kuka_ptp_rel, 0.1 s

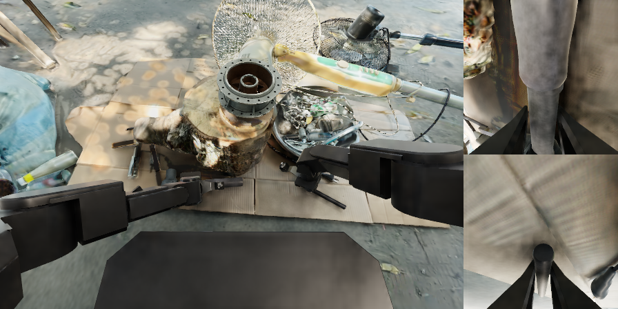R joints -43 17 98 -33 -52 22 56, 493 -266 30, -18 -30 -94, 85 -53 1, 16. L joints 30 -24 -86 65 3 -3 -50, 494 169 52, 45 16 -88, -88 -7 -47, 33. Torso joints 328. Base. Camera 219 23 760, 50 0 -87, 0 -100 0

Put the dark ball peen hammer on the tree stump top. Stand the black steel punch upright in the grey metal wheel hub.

R: PTP_REL {A1 -0.02, A2 1.64, A3 0.00, A4 -3.66, A5 -0.23, A6 -1.74, A7 2.01}
R: GRIP(0.3)
L: PTP_REL {A1 -0.37, A2 -0.96, A3 -0.28, A4 1.81, A5 0.18, A6 -0.12, A7 -2.08}
L: GRIP(0.0)
